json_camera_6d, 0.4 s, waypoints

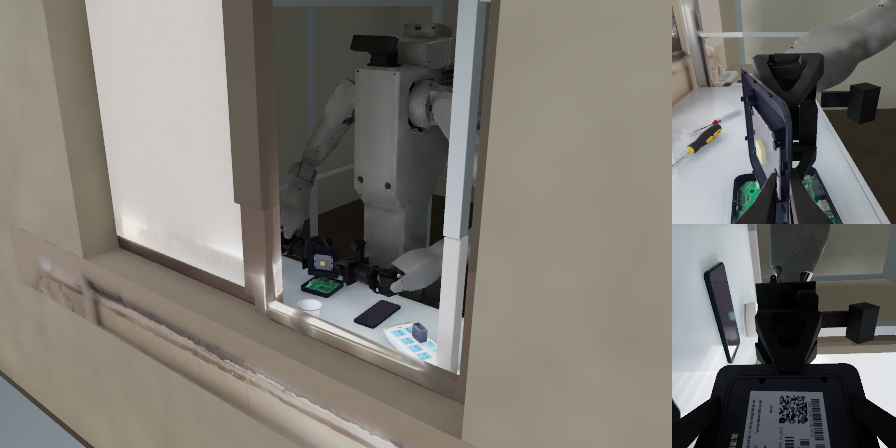R -29 118 1946, 71 25 -66, -2 -93 -37, 78. L 4 128 1914, -74 -23 64, 68 -25 69, 8. Camera 888, 0 -94 -34
{"right": {"position": [-0.029, 0.118, 1.946], "rotation": [0.700, -0.282, 0.656, -0.024, -0.928, -0.373], "gripper": 0.078}, "left": {"position": [0.004, 0.128, 1.914], "rotation": [-0.001, -0.939, -0.345, 0.677, -0.254, 0.691], "gripper": 0.008}}

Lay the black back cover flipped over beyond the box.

{"right": {"position": [-0.029, 0.117, 1.946], "rotation": [0.700, -0.283, 0.656, -0.028, -0.929, -0.370], "gripper": 0.090}, "left": {"position": [0.005, 0.130, 1.915], "rotation": [-0.004, -0.941, -0.337, 0.679, -0.250, 0.690], "gripper": 0.000}}
